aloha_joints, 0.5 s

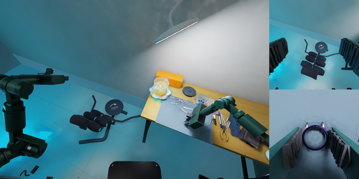R joints -88 51 80 -91 48 76 -38, 426 -389 18, 10 20 -97, 87 -50 -1, 39. L joints 57 79 -85 -117 0 103 -17, 551 449 340, 74 -2 -67, -3 -100 0, 80. Torso joints 60. Base. Camera 59 1 830, 64 0 -77, 0 -100 0
[0.996, 1.382, -1.491, -2.037, 0.006, 1.794, -0.295, 1.00, -1.542, 0.896, 1.398, -1.592, 0.836, 1.323, -0.657, 0.49, 0.060, 0.000, 0.000, 0.000]

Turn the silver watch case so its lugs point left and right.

[0.996, 1.382, -1.491, -2.037, 0.006, 1.794, -0.295, 1.00, -1.542, 0.896, 1.398, -1.600, 0.838, 1.330, -0.657, 0.68, 0.060, 0.000, 0.000, 0.000]
